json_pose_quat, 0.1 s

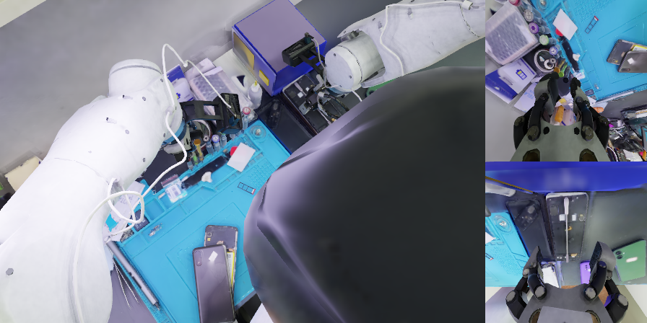R 377 -342 60, 20 -1 -98, -5 -100 0, 96. L 433 -26 165, -5 -20 -98, -87 49 -6, 19. Camera 159 64 906, 24 -19 -95, -63 -78 0
{"right": {"position": [0.377, -0.342, 0.060], "rotation": [0.003, 0.995, -0.022, 0.102], "gripper": 0.096}, "left": {"position": [0.433, -0.026, 0.165], "rotation": [0.071, 0.499, -0.860, 0.077], "gripper": 0.019}}

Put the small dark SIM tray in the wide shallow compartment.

{"right": {"position": [0.377, -0.341, 0.060]}, "left": {"position": [0.402, -0.028, 0.159], "rotation": [0.055, 0.455, -0.886, 0.065], "gripper": 0.021}}
